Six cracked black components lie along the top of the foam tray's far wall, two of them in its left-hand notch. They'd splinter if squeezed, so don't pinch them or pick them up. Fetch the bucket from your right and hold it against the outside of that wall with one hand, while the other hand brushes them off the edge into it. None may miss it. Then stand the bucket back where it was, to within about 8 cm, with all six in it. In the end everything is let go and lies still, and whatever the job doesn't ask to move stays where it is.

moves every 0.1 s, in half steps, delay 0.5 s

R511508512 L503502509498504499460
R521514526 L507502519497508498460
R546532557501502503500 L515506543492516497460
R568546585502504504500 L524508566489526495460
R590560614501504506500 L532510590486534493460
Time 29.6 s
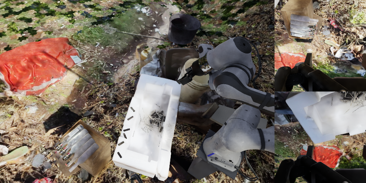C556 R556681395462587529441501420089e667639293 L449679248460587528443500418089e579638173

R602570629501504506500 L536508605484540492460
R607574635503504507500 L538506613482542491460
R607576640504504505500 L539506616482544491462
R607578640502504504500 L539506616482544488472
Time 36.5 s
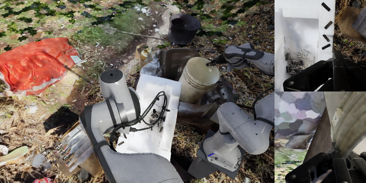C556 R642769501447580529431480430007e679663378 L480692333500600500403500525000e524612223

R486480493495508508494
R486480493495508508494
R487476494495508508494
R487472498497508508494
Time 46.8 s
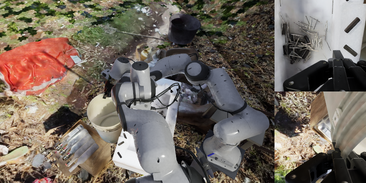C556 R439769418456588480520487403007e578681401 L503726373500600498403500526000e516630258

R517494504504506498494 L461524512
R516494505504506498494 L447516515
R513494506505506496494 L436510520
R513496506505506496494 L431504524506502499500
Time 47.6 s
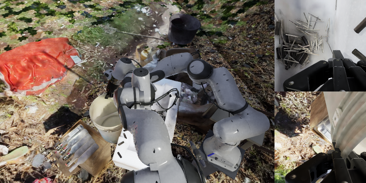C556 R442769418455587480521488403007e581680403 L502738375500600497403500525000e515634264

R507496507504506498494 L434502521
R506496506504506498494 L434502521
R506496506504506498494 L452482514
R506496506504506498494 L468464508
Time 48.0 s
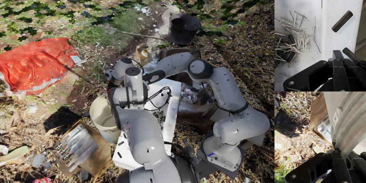C556 R443769418456587480520488403007e581679403 L493738378499600499403500524000e512637265

R489496510505506496494 L515460474
R473496511505506496494 L554462440
R464496496507504497494 L594476397
R458498480505504496494 L622486362
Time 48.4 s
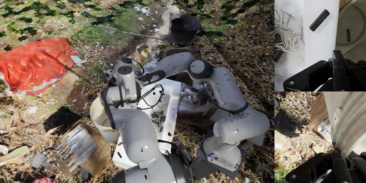C556 R443769418456587480520488403007e582679403 L484738380499600500403499524000e509639267

R461502458505504496494 L611508374
R465506444505504496494 L592526393
R475506440504504498494 L543534428
R485506440504504498494 L502534456504498498500
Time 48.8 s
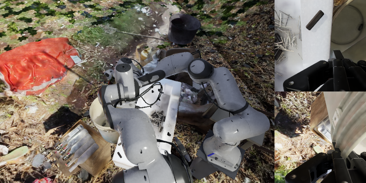C556 R442769418455587480520488403007e581679402 L485734379499600499403500525000e509638265

R502504453504504498494 L471524479505496496500
R515502469507504497494 L453514495507496497500
R522500488507504497494 L442508505507498497500
R525500502507504497494e517476504 L439506513507500497500
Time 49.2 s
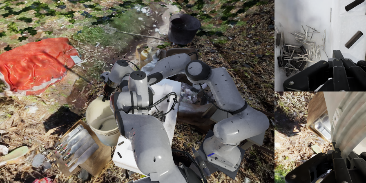C556 R437768410456587480520488403007e577679400 L500735366499600497404499527000e515628256

R523498508507504497494 L437504519507502497500
R519498510506504499494 L436502525507504497500
R513496506 L435502527505504496500
R507496504 L436504525505504496500
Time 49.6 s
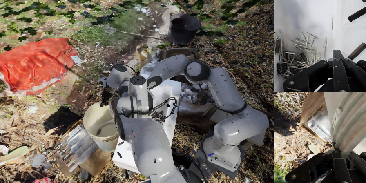C556 R436769401456587479520487403007e576678399 L498738362498600497403499525000e515627255

R503496502 L437504523503502495500
R501496503 L438504522
R501496503 L455484514
R499496504 L473464509
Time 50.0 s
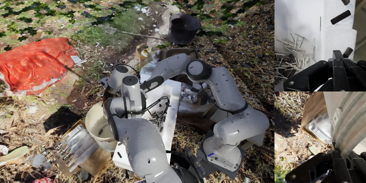C556 R439769401457588481519489403007e578676400 L489738363498600498403498525000e512628255

R486496507 L518460469501504496500
R469496511 L555462431501504496500
R462496499 L595474385501504496500
R457496489 L620484347
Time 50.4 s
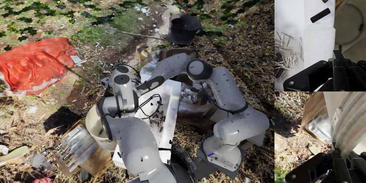C556 R439769401456588481519489403007e578676400 L480738366498600499403498524000e509630257

R459502471 L614514359
R464506457e468516484 L596544383507498497500
R468508450e470514483 L557562420508496498500
R469508449 L527570451507496497500
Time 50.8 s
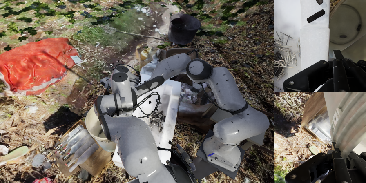C556 R439769401456588481519489403007e578676400 L480734365498600498403498525000e510629255

R479508448 L497558476507496497500
R485508450 L477542492507496497500
R497506460 L459526504507496497500
R507504471 L447518508507498497500
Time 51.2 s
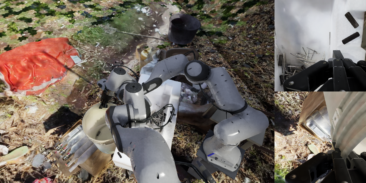C556 R435768396456588482520490402007e575676398 L496736349498600497404499528000e517621245

R510500485e513500509 L438510514507500497500
R515498495e517500511 L435506519507502497500
R513494502 L432502523507502497500
R511496502 L434502524506502499500
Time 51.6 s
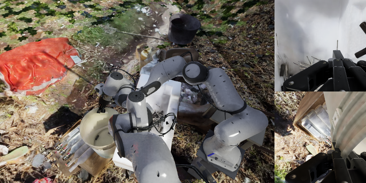C556 R432768388457589482519490402007e572676396 L497744345499600497404500527000e517621245

R506496502 L435502522
L436502520
L435504519
R497498498 L434504517
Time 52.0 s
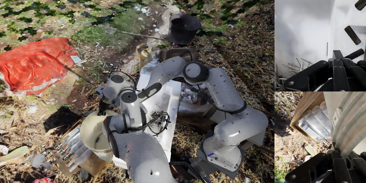C556 R434769385457589483519490402007e573676397 L489745346499600497403500525000e514622246

L452504511
L468504508
L483502503
L491500499
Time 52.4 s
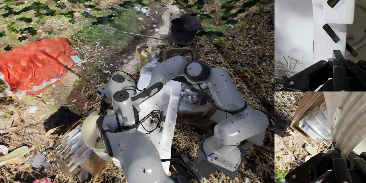C556 R435769385457589483519490402007e574676398 L481745349499600499403499525000e511624248

L492500497
L493500496
L493500496
L493500496
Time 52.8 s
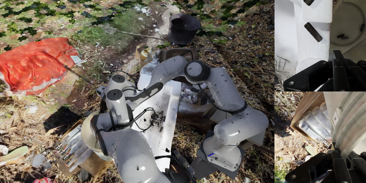C556 R435769385457589483519490402007e574676398 L474745351499600500403499525000e509626250

L493500496
L493500496
L493500496
L493500496
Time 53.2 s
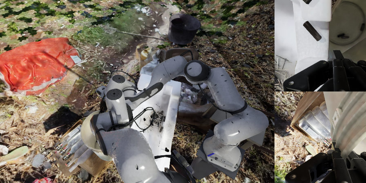C556 R435769385456588483518490402007e574676398 L474745352499600500403499525000e509626251

hold
hold
hold
L506500502
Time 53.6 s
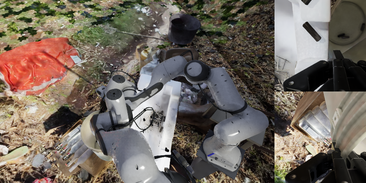C556 R435769385456588483518490402007e574676398 L474745352499600499403499526000e508626251

L506500502
L504500501
L504500501
L504500501
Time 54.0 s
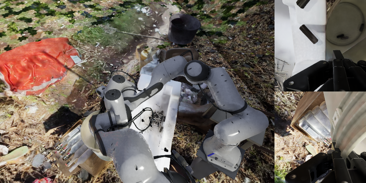C556 R435769385456588483518490402007e574676398 L473745351499600499404499526000e508626251

L504500501
hold
R485500505 L503480499
R468500508 L501460498
R463500505 L534454474
R462502499 L566454447
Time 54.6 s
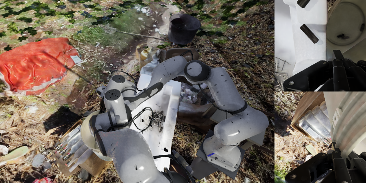C556 R435769385456588483518490402007e574676398 L473745351499600500403500526000e508626251

R468508486 L603468417
R477512480 L627482390
R482512476e484528495 L615506398
R485512476e486528496 L591526416504496505500
R491510477 L541534448507494504500
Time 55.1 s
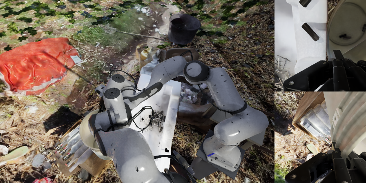C556 R433767386455588484517491402007e573676397 L474742351500600499403500526000e509625249

R495508478 L500534474507494504500
R504504479 L468524494507494504500
R511502479 L451514506507494504500
R516502479 L441510514505496503500
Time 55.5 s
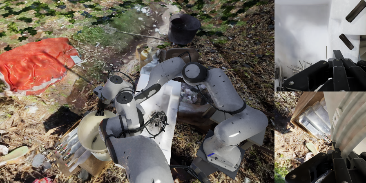C556 R430768383455588484518491402007e571677396 L490740341502600497404503528000e516619241

R518500483e517508514 L437506519505500503500
R518496488e519508515 L434504524
R517494492 L435502527
R513496492 L435502527
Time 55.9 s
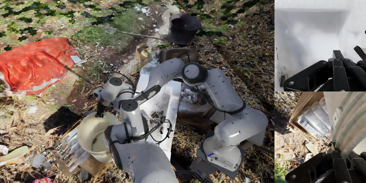C556 R430769381455588484518491402007e571678396 L492744336501600497404502527000e517618239

R508498491 L435502527
R507500490 L434504524
R504500491 L434504521
R504500491 L447482515
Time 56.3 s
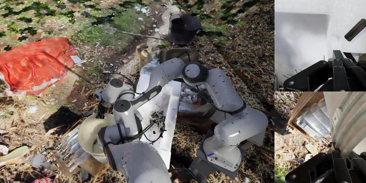C556 R432769380455588485518492402007e572678397 L484745337501600499403502526000e515619240

R503498492 L461460512
R487498494 L480438506
R472498496e483538496 L493424500
R463500483e477542492 L526434467
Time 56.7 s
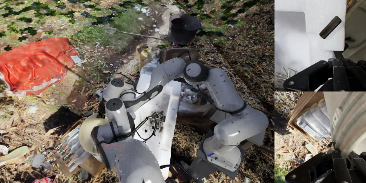C556 R433769380455588484518492402007e573678397 L476744340501600500403501526000e512620242

R458502470 L557446435
R459508449 L592468400
R463510435 L614486374
R472508429 L605510384
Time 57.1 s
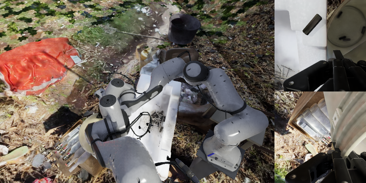C556 R433769380455588484518492402007e573678397 L471740342501600500403501526000e511621243

R481506430 L584528409504496505500
R494504448e489520495 L538534446506494506500
R504504462e502520504 L501534472506494506500
R513504477 L470526495506494506500
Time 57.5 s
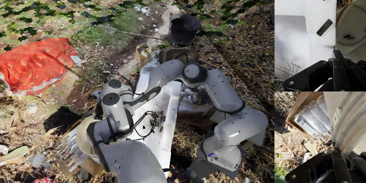C556 R429768374455588484519491402007e570680396 L480733334502600498404503528000e516617235

R519504486 L452518507507494504500
R520502492 L435512515506496506500
R517498492 L426508521504498505500
R512498493 L420504527504500505500
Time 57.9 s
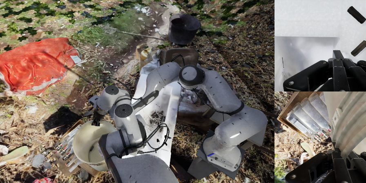C556 R427768366455588484518491402007e567681393 L489736325502600497404503528000e522613228

R508496491e511520512 L416504529504502505500
R505496492e510522511 L415506528
R504498491 L415506528
R504500491 L435486519
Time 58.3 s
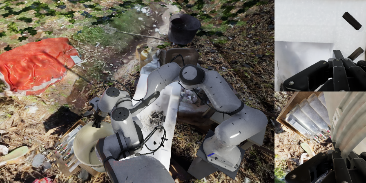C556 R428769364455588484518492402007e568682394 L484738324502600498403502526000e520614229

R504500491 L457466510
R489500495 L508460469497502505500
R472500499 L549460432497502505500
R466500490 L590472389498502506500
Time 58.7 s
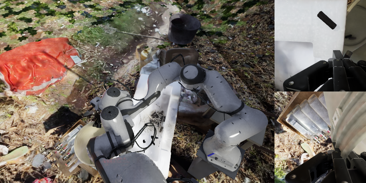C556 R429769365455588485518492402007e569682395 L473738327502600501403502525000e517615232

R462502482 L619484355
R466504464 L614506369
R471506452 L595524395503496507500
R481506449 L543530438504494508500
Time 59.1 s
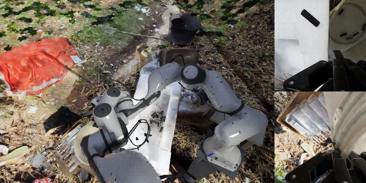C556 R429768364455588485518492402007e569683395 L470735327502600500403502526000e517615230

R487506451 L505534470506494506500
R499504461e493520496 L473526494506496506500
R507504471e502518504 L452520507506496506500
R513504480 L438514514506496506500
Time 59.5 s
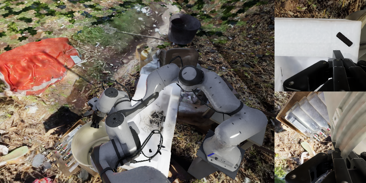C556 R425768362455588484518492402007e566684393 L486734312503600497404503528000e525612220

R519504486 L429510518504498505500
R518502490 L423506523
R517498492 L420504524501502506500
R512498493 L419504526501502506500
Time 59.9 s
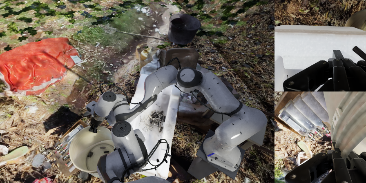C556 R424768356455588484518492402007e564684392 L487737308502600498404503527000e528611217

R508496491 L420506524501502506500
R505496492 L421506522498502506500
R505496492 L422506521498502506500
R505496492 L437486516498502506500
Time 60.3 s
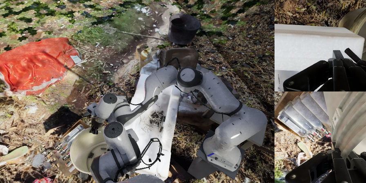C556 R426769355455588484518492402007e565685392 L480738309502600499403503525000e525611219

R504498493 L452468511497502505500
R504498493 L463432505497502505500
R504498493 L469400499497502505500
R504498493 L474388495497502505500
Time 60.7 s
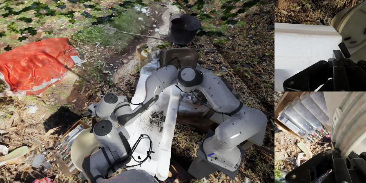C556 R426769355455588484518491402007e565685393 L470738312502600501403502525000e521612223

R504498493 L477384487498502506500
R504498493 L484418485498502506500
R503498495 L487452484498502506500
L490482486
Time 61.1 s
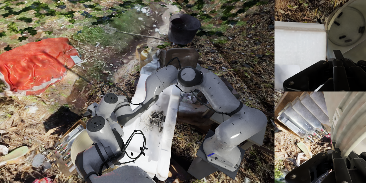C556 R426769354455588484518491402007e566685393 L464734315503600501403502525000e519613225

L490498486
L489502488
L489502488
L489502488
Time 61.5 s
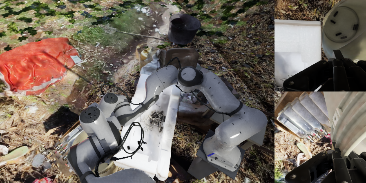C556 R427768354456588484518491402007e566685393 L463718316502600501403501526000e522612221

L489502488
L489502488
L489502488
L492502490
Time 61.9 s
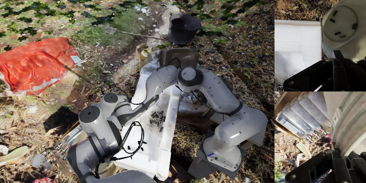C556 R427769354456588483518490402007e566686393 L463717316502600501403501526000e522612220

L497502493
hold
hold
hold
hold
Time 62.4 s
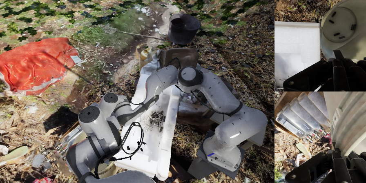C556 R427769354456588483518490402007e566686393 L462717315501600500404501527000e522612220

hold
hold
hold
hold
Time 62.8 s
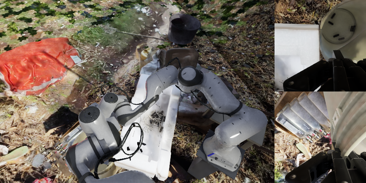C556 R427769354456588483518490402007e566686393 L461718314500600500404500527000e522612220

hold
hold
hold
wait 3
R491498511 L503492492500500500540
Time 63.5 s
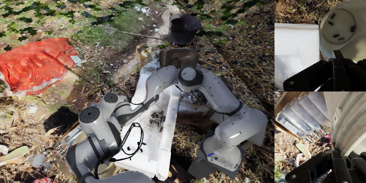C556 R427769354456588483518490402007e566686393 L461718314500600500404500526000e522612219

R483494522 L503484481500500500540
R473486549497504501494 L505466456500500500540
R464478572496506499494 L509452432500500500540
R475476596494508501494 L510438408498500499540
R488476609493510500494 L511430395498500499540
R516480628493514500494 L511428388501502498540
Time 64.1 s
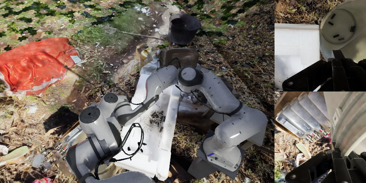C556 R427769354456588483518490402007e566686393 L461717314500600500403500526008e523611218

R540482643493516500494 L514430387501504498540
R557482654493516500494 L515434390501504498532
R567478661493518500494 L516436396501504498522
R573476658493518500494 L514448413499504497513
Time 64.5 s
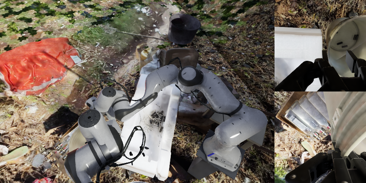C556 R423765365455588486515492402007e567686394 L463712307499600500403499525044e528611212

R575474652494518498494 L510458430
R573472648494516498494 L505476456499506497500
R572472645494516498494 L502490475499506497500
R568470648494518498494 L500498486499506497500
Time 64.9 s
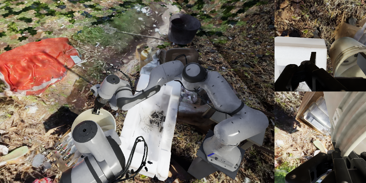C556 R427762388453588490507492401007e573685399 L464701292499600500403499524080e537611200

R567470654494518498494 L498502492498504496500
R564468657497520498494 L496500492498504496500
R564466657497522498494 L494498494498504496500
R564464657497524498494 L494498494498504496500
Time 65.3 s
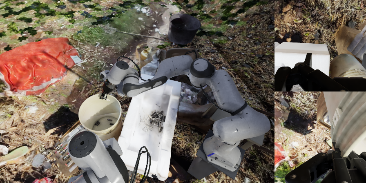C556 R437759414452587494497491400007e584685405 L466695283498600500403498524089e543613192

R567462657496526499494 L494498494498504496500
R570458656496528499494 L494498494498504496500
R573454655496530499494 L494498494498504496500
R574450654496532499494 L495498497
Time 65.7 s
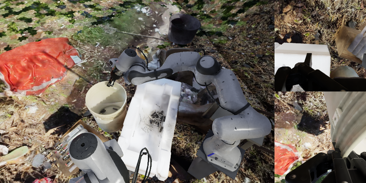C556 R449755442452587499485490402007e593684408 L466695282498600500403498524089e544614191

R577446653496534499494 L496496499
R577444653497536498494 L496496502
R578442654497536498494 L497496505
R583440650497538498494 L497496505
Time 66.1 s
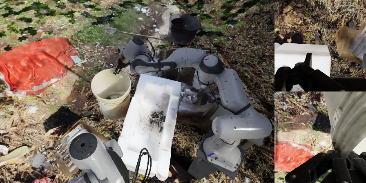C556 R458750463452587505473490404007e597684409 L466695282499600500403499524089e544614191

R587440648497538501494 L497496505
R599440637497538501494 L497496505
R610442627497538501494 L497496505
R631446607497534501494 L497496505
